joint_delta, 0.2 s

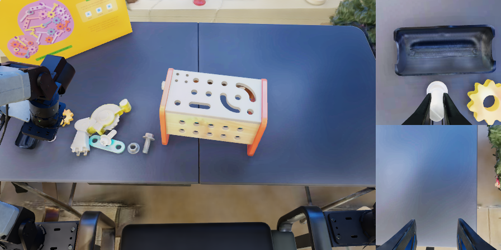R joints -12 76 98 -83 -6 -11, 273 -442 303, 48 0 -88, 1 -100 1, 43. L joints -13 94 54 -53 -24 -94, 265 410 40, 6 40 -91, 99 -16 -1, 12. Camera -71 52 670, 48 -3 -88, -4 -100 1

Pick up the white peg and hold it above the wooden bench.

R581506452594474502499 L500500500500500500493
